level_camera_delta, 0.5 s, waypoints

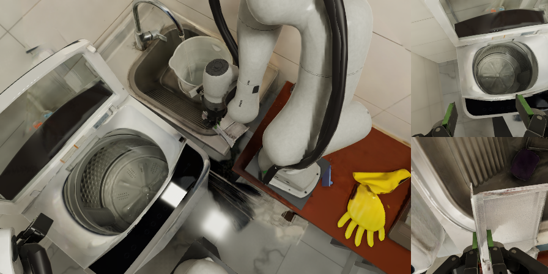R 44 1008 352, 3 98 -18, 73 11 68, 14. L -353 531 -52, -41 87 28, 61 3 79, 88. Camera 1052, 0 96 28, 100 0 0

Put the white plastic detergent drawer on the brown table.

R577448542506495489486
